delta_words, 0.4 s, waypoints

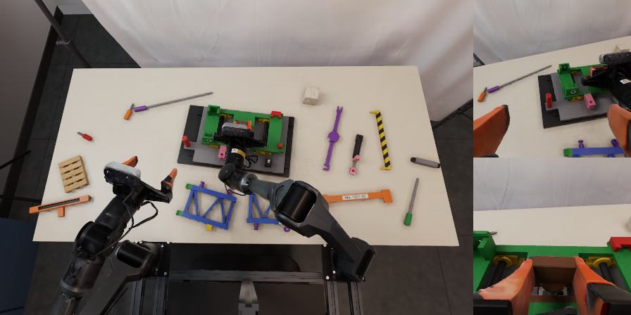R -8 875 424, 14 36 92, 99 0 -15, 38. L -231 686 216, 27 48 83, 95 1 -32, 98. Camera 980, -3 94 33, 100 3 0

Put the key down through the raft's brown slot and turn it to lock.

R left 2 down 15 near 1 ccw 1 tipright 1 close 38 L right 0 open 1
